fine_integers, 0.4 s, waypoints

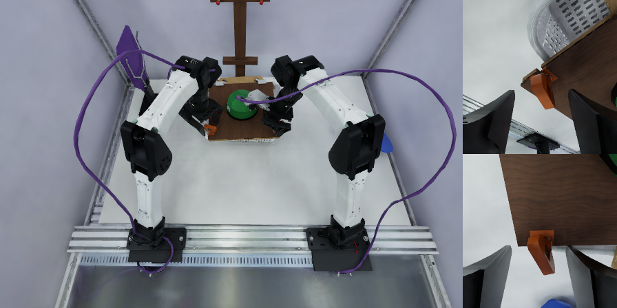R 361 -117 156, -4 35 -94, 100 -3 -5, 64. L 357 127 164, 9 12 -99, 76 -65 -1, 63. Camera -117 18 842, 47 4 -88, 0 -100 -4
36087,-11742,15567,-20509,-19711,-3148,6407,35722,12739,16424,-27843,-12772,-2069,6316

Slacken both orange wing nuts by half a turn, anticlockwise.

36311,-11980,16644,-28430,-9722,-4057,6396,36546,12252,16742,-31014,405,-3840,6439
